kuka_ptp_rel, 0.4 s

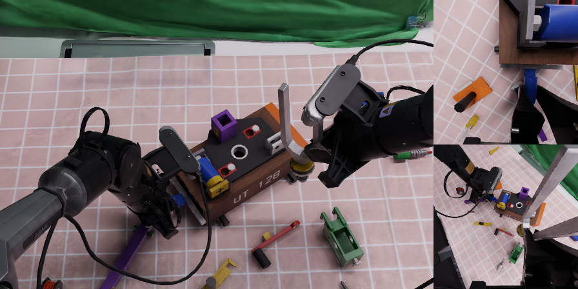R joints 12 95 -82 30 60 -54, 368 -109 209, 26 50 -83, 84 -53 -6, 14. L joints -25 107 -70 -10 45 35, 347 111 49, 14 -20 -97, -82 -57 0, 21. Camera -1 14 861, 49 1 -87, 3 -100 0

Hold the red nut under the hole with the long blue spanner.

R: GRIP(0.0)
L: PTP_REL {A1 0.02, A2 -0.37, A3 -0.59, A4 0.22, A5 1.01, A6 -0.25}
L: GRIP(0.0)
